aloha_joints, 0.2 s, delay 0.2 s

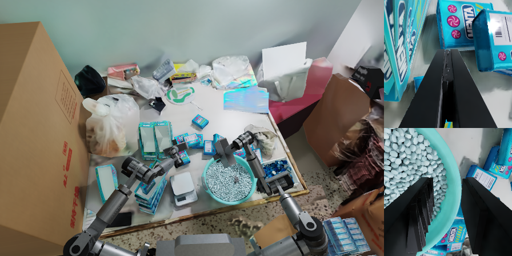R joints 156 -84 -93 -73 28 113 -76, 499 -144 213, 26 17 -95, 89 33 30, 25. L joints -15 101 77 -48 -146 19 -81, 652 90 83, 57 -7 -82, 22 -95 23, 0. Camera -106 41 1398, 57 -3 -82, -3 -100 1
[-0.260, 1.759, 1.344, -0.834, -2.543, 0.336, -1.406, 0.00, 2.727, -1.464, -1.620, -1.266, 0.485, 1.964, -1.322, 0.35]

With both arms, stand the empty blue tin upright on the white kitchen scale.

[-0.260, 1.759, 1.349, -0.839, -2.545, 0.329, -1.407, 0.00, 2.739, -1.496, -1.674, -1.196, 0.475, 1.883, -1.469, 0.34]
